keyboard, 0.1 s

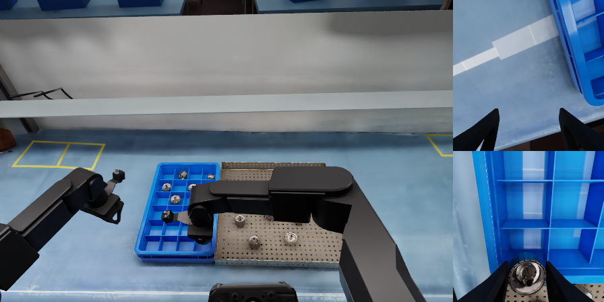R -95 754 447, -8 100 1, 3 -1 100, 35. L -367 712 488, 2 100 5, 91 0 -41, 58. Camera 843, -2 68 73, 100 3 0

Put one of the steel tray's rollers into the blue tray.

R> x35
